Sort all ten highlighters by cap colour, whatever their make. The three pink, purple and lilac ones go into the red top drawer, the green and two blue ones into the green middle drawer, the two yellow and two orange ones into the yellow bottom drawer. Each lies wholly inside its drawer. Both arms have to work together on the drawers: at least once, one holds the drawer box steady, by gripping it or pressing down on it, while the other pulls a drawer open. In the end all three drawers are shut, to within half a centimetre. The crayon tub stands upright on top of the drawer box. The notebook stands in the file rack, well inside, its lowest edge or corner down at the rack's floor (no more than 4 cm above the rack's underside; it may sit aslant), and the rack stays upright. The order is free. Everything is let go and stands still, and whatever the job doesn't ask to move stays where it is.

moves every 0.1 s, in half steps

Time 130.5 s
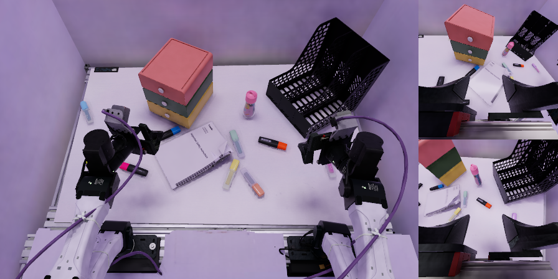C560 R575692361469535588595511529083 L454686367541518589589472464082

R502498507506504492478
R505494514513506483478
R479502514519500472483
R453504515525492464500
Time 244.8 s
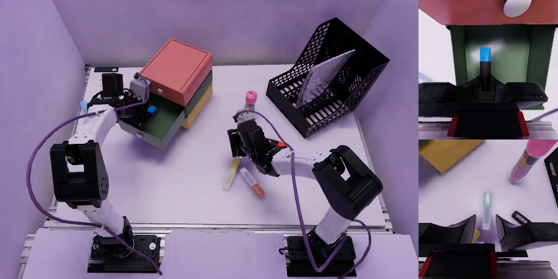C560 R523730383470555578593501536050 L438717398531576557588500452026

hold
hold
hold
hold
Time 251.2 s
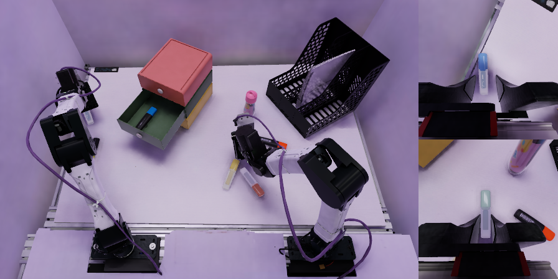C560 R525739384477559578596498530024 L373736424468573560589501546049

R491414463503494487490 L495534484493496492500
R472394468509488489490 L495532484495496494500
R442374473516484489490 L495530484495496494500
R427362474520480490490 L495530484495496494500
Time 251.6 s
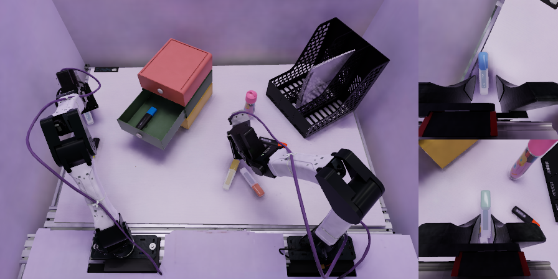C560 R520726379475558578593493536024 L372738423468574560588501547049

R399358477526476490490 L494526488496496495500
R382358482529472489490 L498518493
R358376494525466491490 L502510497
R342396502519460492490 L504500501
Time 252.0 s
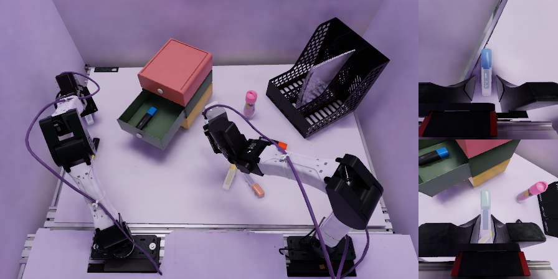C560 R499704377462548579586487549024 L371741421468575557588501548049

R339432522513460487490 L503496502
R342454532508460483490 L503496502
R346468548505462486490 L502494504
R349474558506464489490 L502494504
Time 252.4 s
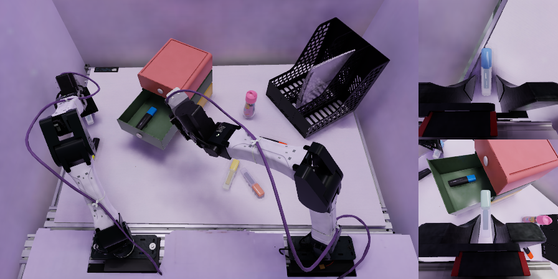C560 R474696385452546575576480561024 L371741421468576557587500549049

R361490569508468496490 L502494504
R372506578512472501490 L502494504
R403530577512478504490 L502494504
R424542573514484505490 L502494504
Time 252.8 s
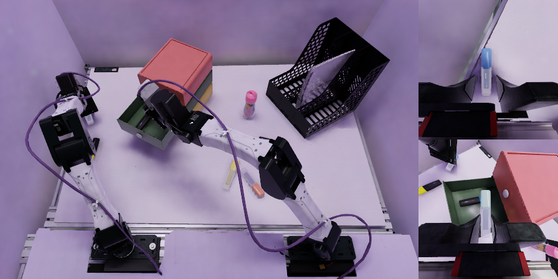C560 R454701395443544570568476569024 L371741421468575557587500549049

R455544564509494507490 L502494504
R468528558509500512490 L503494502
R479510540506502512490 L502494504
R486496525504502511490 L500496503
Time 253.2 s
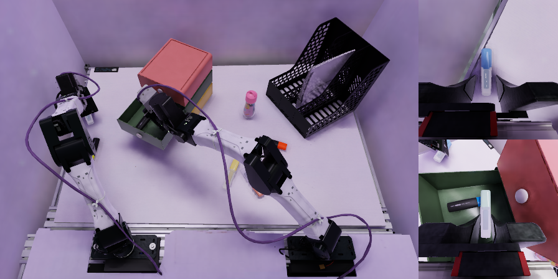C560 R451714402445546570567475570024 L371741421468575557587500549049

R488478516506502512490 L500496503
R487468513507500513490 L499496502
R487466513507500513490 L500496503
R487468513506500512490 L499494502
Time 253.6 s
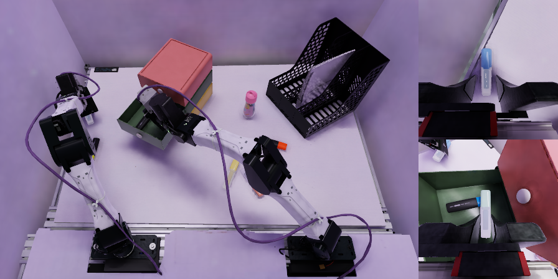C560 R451714402445546570567475570024 L371741421468575557587500549049

R490470513506500512490 L499496502
R490470513506500512490 L499496502
R490472513504500511490 L499496502
R493476509504500508490 L499496502
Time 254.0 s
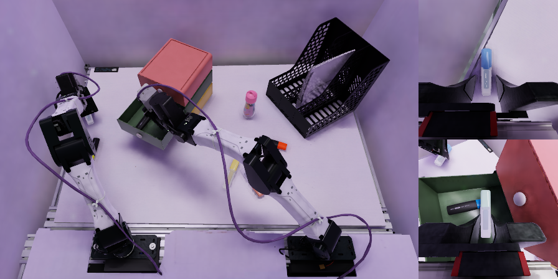C560 R450712403444543571568475569024 L371741421468575557587500549049

R495482506502500507490 L499496502
R496494502 L502496501
R498504496 L502496501
R501506496 L499496502
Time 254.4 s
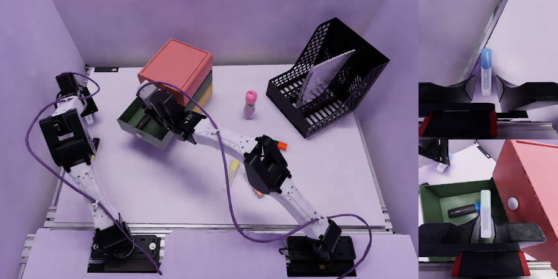C560 R450709404443540572569476568024 L371741421468575557587500549049

R501508496 L499496502
R501508496 L499496502
R502508497 L500496500
R502508497
R502508497
R502508497
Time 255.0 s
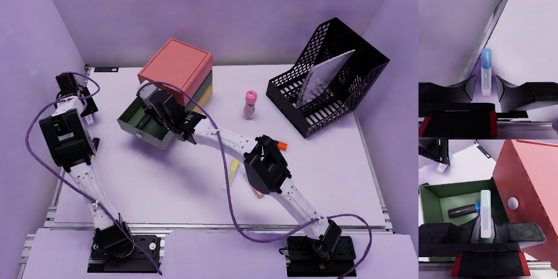C560 R450710404443540572569477568024 L371741421468575557587500549049

R502506497 L500496500
hold
hold
hold
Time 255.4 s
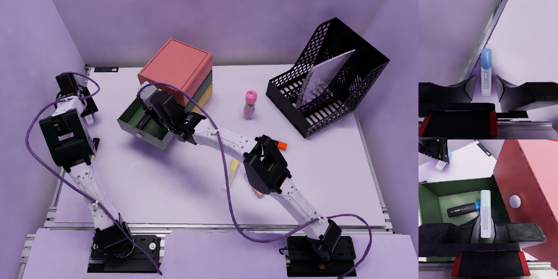C560 R450711404443541571569476568024 L371741421468575557587500549049

R498496499
R498496499
R498496499
R500496500500500500527 L500496500500500500460
R500496500500500500527 L500498500500500500460
R500496500500500500525 L502496501500500500461
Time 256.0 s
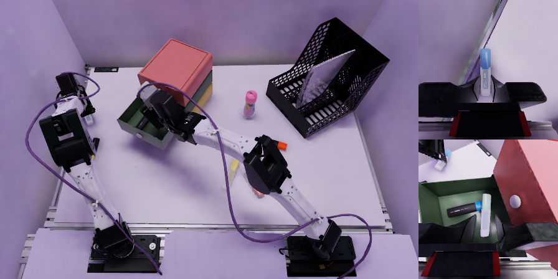C560 R450711404443541571569476568049 L371741421468575557587500549024

R498496499 L502496501500500500476
R500496500 L500498500500500500476
R500496500 L497498500500500500476
R500496500 L499498502
R500496500
R500496500
R507498498500502497500
R512500494496502495500
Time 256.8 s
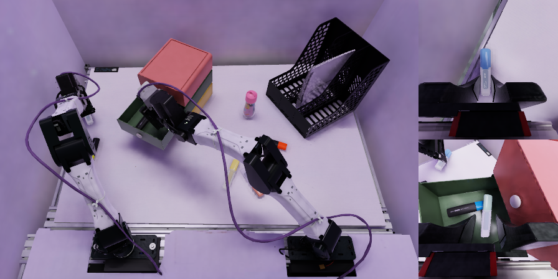C560 R450711404444541571569476568050 L371741421468575557587500549024

R515492491496504495500
R519482489498504496500
R521466486498506499500
R524454486499506502500
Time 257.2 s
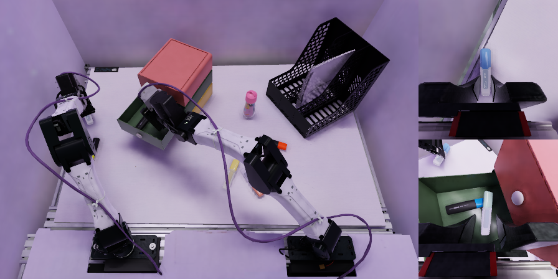C560 R451712403445544571569477569050 L371741421468575557587500549024

R529446482499508502500
R532444479500508503500
R532450474499508502500
R532460472498508499500
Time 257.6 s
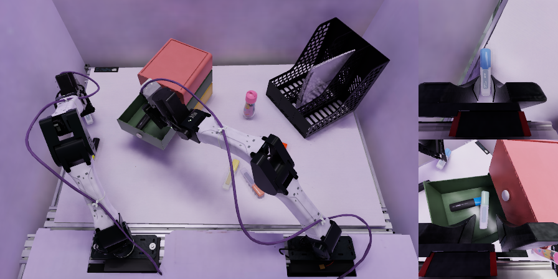C560 R455705401445544571571478567050 L371741422468575558587500549024

R530466468498506499500
R528470464498506499500
R526470460500506500500 L501502498
R522464462500504503500 L500504497
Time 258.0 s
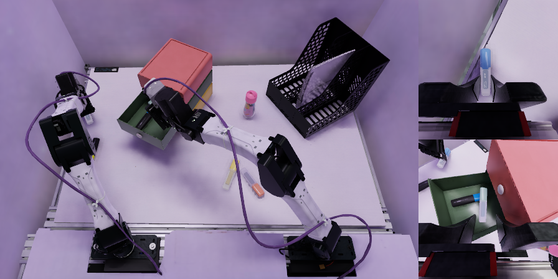C560 R458703397447545572572479566050 L371741422468575558587500549024

R519460462502504507500 L500504497
R517458465504506508500 L500504497
R517458468505506509500 L505498484494494498490
R516458467505506509500 L509490469488490496490
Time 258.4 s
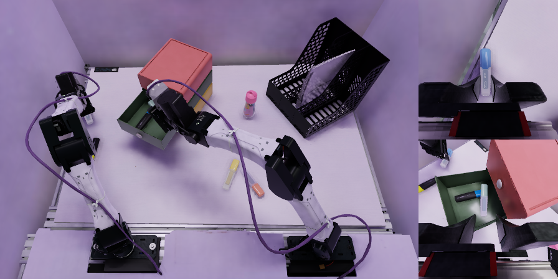C560 R461699393447545572573481566050 L372741421468576557587500549024

R517464465504506508500 L528456454486482492490
R520466465503506510500 L544418446486478489490
R520470465503506510500 L573382445486470489490
R521476463502506507500 L593362445485464491490
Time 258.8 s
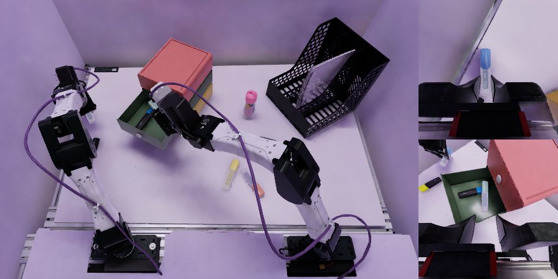C560 R464697388447545572574483565050 L379729416469580551584498555024

R521478463502508507500 L610366446485458493490
R521480460502508507500 L620384436481452495490
R523484460501508506500 L623408423478448498490
R524484463501508506500 L620420413476444502490
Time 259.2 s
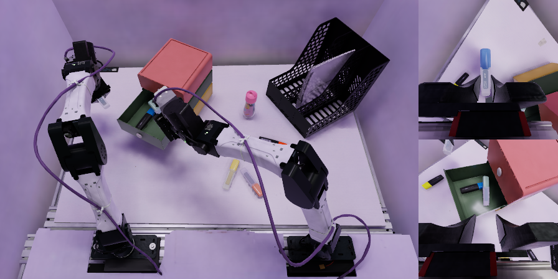C560 R467697383448545572575485564050 L400707413465582545575496566024

R524484463501508506500 L614420408479444507490
R527488462501508506500 L608414406483444512490
R538502448496510502500 L604422408491448515490
R550514435491512498500 L600438410495452516490
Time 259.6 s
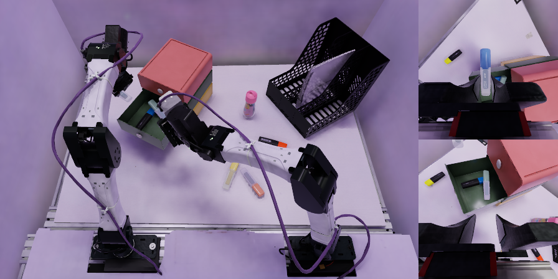C560 R471697377449546572577487563050 L423691406457582538562496578024

R565526406488514499500 L594486431503458515490
R578534383484514498500 L587518453512464514490
R577552370478508498500 L563550465512470514490
R571560373473500499500 L542574469511474516490
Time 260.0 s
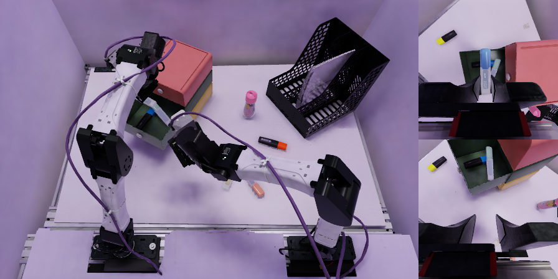C560 R480701360450552569578493562050 L442691398453580537554493584024

R584560411473500502500 L517580481508478516490
R600560443475500503500 L500574490507480518490
R626562471480498500500 L491558498506484515490
R641560488487496497500 L487550497506488515490
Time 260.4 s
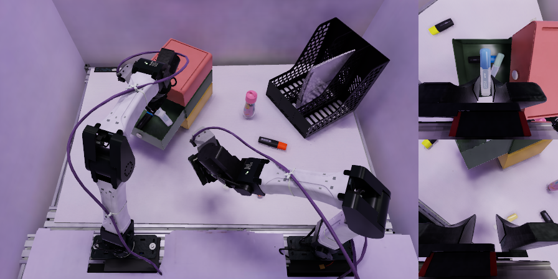C560 R495710350449560562578501563050 L446701397449578536549492587024

R646564497492498497500 L484550495505490514490
R642570493495496496500 L486552492502492514490
R621572487500492497500 L489552491500496513490
R608570488502492497500 L489552491496498512490
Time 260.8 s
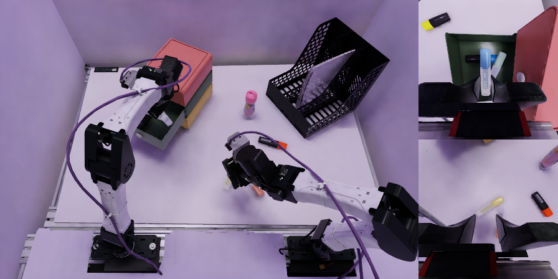C560 R519720349452563561580503560050 L448707396449578536548491587024

R583560491504492498500 L484550488495500514490
R566552493504492498500 L484546488495500514490
R548546497501498496500 L479546478489500514490
R541548496498502493500 L476542472485500516490
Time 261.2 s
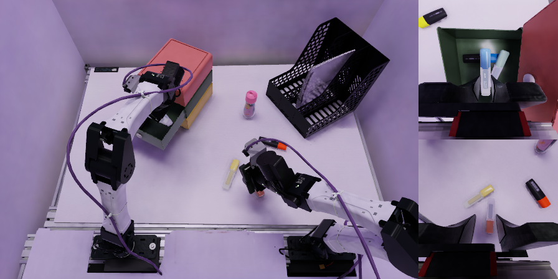C560 R530726348453563561581502559050 L448712396449578536548492587024

R526536495498502493500 L475532473488498516490
R518528496499500494500 L477528474488498516490
R512520497 L477526477489498514490
R510518497 L477524477489500514490
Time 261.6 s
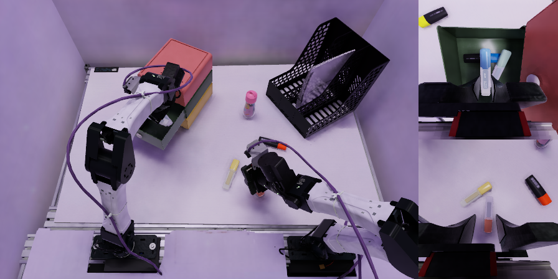C560 R531728348454564561581502558050 L448713396449578535548493587024

R511520496 L477524477489500514490
R512520497499500494500 L477524477489500514490
R511518496499498494500 L479518481492498514490
R506510499 L483508489494500511490
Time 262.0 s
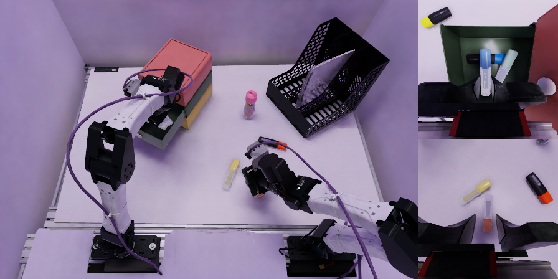C560 R532730348455565561581501558050 L446715394446577533548497588024

R502504501 L489504494497500508490
L492506494496500505490
L495506494
L498504496
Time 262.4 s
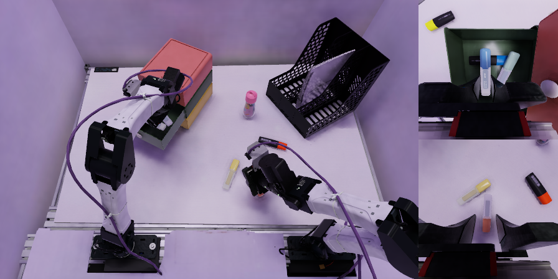C560 R533730348455565561581500559050 L445715393444576532548498588024

hold
hold
hold
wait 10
R496502512504508505500 L503502502500500500522
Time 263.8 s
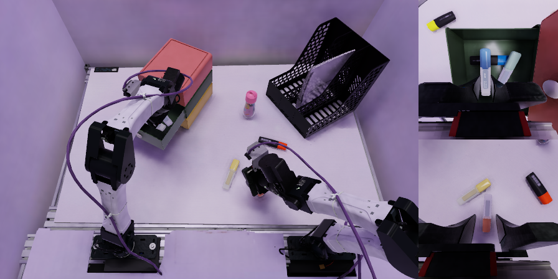C560 R533731348455565561581500559050 L445715392443576532548499588025

R492504527508516509500 L503502502500500500522
R491518528508518509500 L502502501500500500521
R492530527507520508500
R497534518504516505500 L496484492495504504500
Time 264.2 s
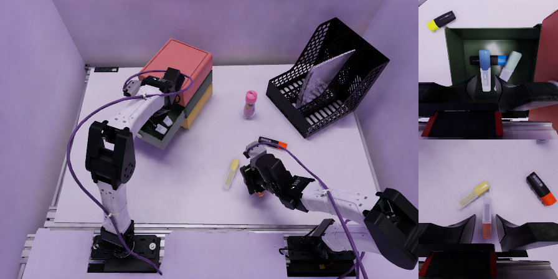C560 R532734351457564564583501555050 L445716392443576531548500588045

R497530513504514505500 L492470484489506507500
R502522504502506501500 L501442496500518500500
R504520495500502497500 L513422510512528494500
R505514494 L508418506521538493500
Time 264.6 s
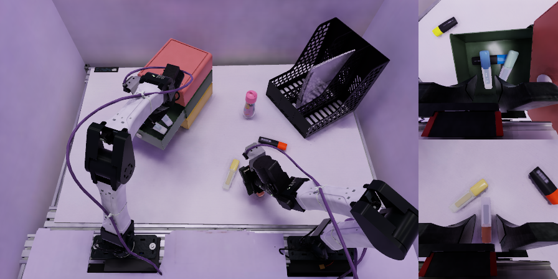C560 R531738351459565564585502553050 L445710393445576534555502584045

R505512494 L508408503530544490500
R504508495 L502422491532544492500
R504506495 L501442486526544492500
R504506495 L500464490525542491500
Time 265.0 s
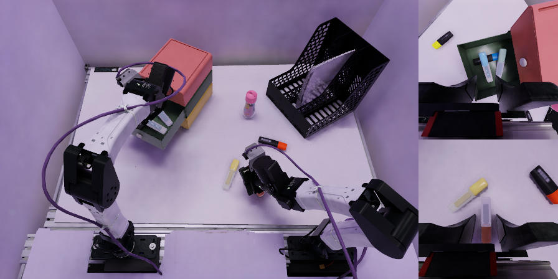C560 R532739351459565564585501553050 L445699390455572553570491571045

R504506495 L498474493523540493500
R504504495 L495476494525540491500
R502502497 L496472495527540491500
L498472493530540490500
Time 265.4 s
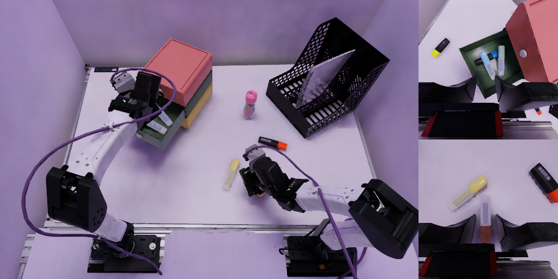C560 R532740351460566564585500553050 L442697386466568565580485557045

L499474494531542489500
L499478492535544491500
L501480493536548493500
L503484490538552497500
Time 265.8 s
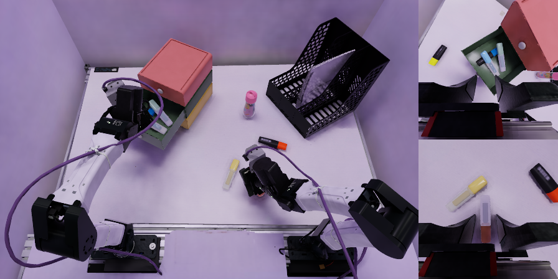C560 R532740351460565564585500553050 L439697382480562576588478541045

L503484490541554499500
L505488491543556503500
L504490488545558507500
L507492491544560511500
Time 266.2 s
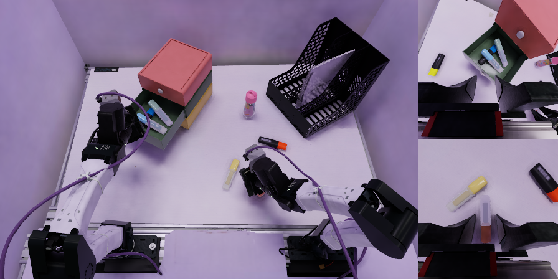C560 R532740351460565564585500552050 L436699377495552586595476520045

L509492489546562515500
L513494490547564518500
L517496488548566522500
L515502487551572529500
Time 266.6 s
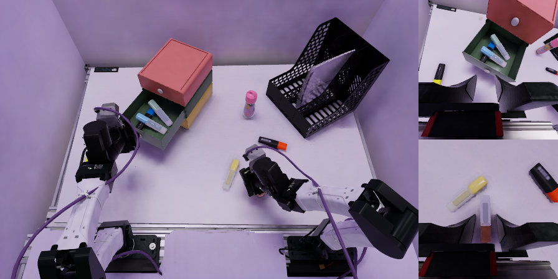C560 R532740351460565564585500552050 L433703374512540591598482495045

L515506487554576532500
L515516497554574532500
L521524506552574530500
L531522522544564524500
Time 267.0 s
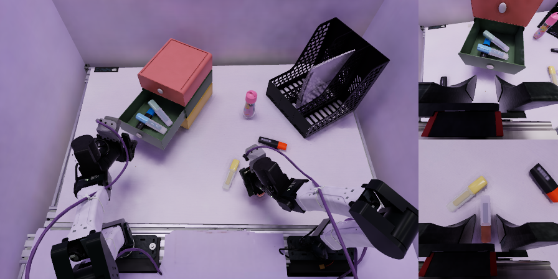C560 R532739351460565564585500552050 L431711373532530590595495468045

L534516531538554517500
L533500548529530508500
L528484562524510498500
L537476574520502497500
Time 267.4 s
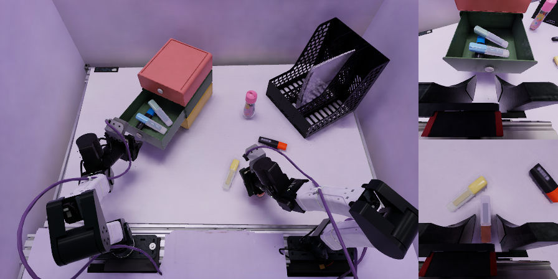C560 R532739351460565564585500552050 L435719379543529586590497456045

L541466585518500496500
L539450596521498499500
L541446600522498497500
L543446604522498497500
